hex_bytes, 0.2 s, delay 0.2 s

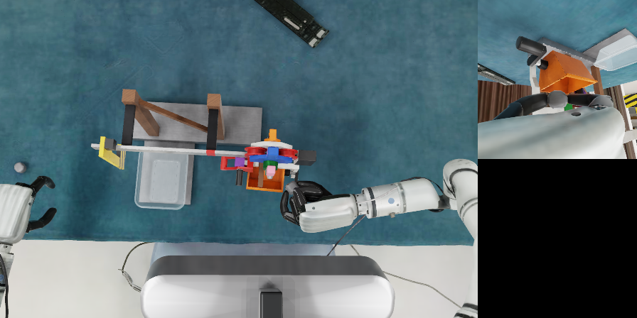R 108 937 119, -48 63 61, -82 -6 -57, 23, tips 2 104 109, -9 123 136, -14 82 80, -29 82 69, -48 84 66. L -376 947 100, 53 80 28, 2 -35 94, 40, tips -4 93 116, 13 126 139, 14 82 75, 29 81 63, 47 85 58. Camera 1135, 0 98 19, 100 0 0

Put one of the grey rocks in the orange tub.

8127E98C77E98027E3F6A800800800800800800800800800800800800800800800800800800800800800832800800800800800800800800800800800800800800800
